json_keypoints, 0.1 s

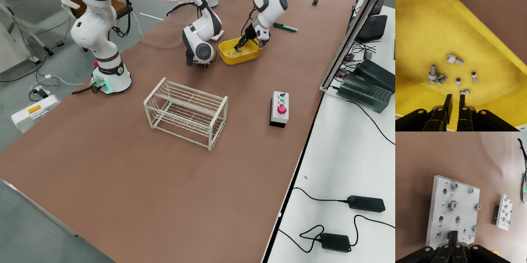R 339 -144 56, -34 69 -64, -28 58 77, 0. L 450 40 56, -55 -4 -83, 6 -100 1, 14. Camera 861 -1133 869, -30 51 -81, 87 50 -1
{"right": {"points": [379.0, -226.5, 132.9, 341.6, -149.6, 48.2, 336.0, -138.0, 63.5]}, "left": {"points": [516.2, 44.8, 155.8, 451.2, 23.0, 55.9, 449.1, 57.0, 55.7]}}

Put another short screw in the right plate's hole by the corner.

{"right": {"points": [379.0, -226.5, 132.9, 341.6, -149.6, 48.1, 336.0, -137.9, 63.6]}, "left": {"points": [515.8, 43.9, 150.5, 451.5, 21.9, 50.1, 449.1, 56.0, 49.9]}}
